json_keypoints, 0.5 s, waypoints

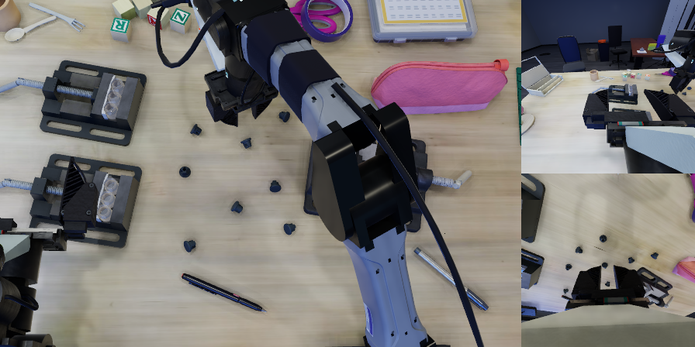R 399 -35 55, 0 -2 -100, 43 -90 1, 33. L 261 244 182, 100 -1 -5, -1 -100 -5, 97. Camera 8 -2 859, 33 -7 -94, -1 -100 7
{"right": {"points": [398.3, -32.7, 174.8, 387.2, -10.6, 54.5, 409.9, -58.6, 55.3]}, "left": {"points": [141.1, 244.4, 187.5, 260.5, 185.5, 179.1, 261.5, 301.9, 185.1]}}

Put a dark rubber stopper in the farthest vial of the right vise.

{"right": {"points": [393.6, -30.1, 162.0, 372.3, -11.8, 42.5, 395.3, -58.3, 42.6]}, "left": {"points": [141.1, 244.4, 187.6, 260.5, 185.5, 179.2, 261.5, 301.9, 185.2]}}
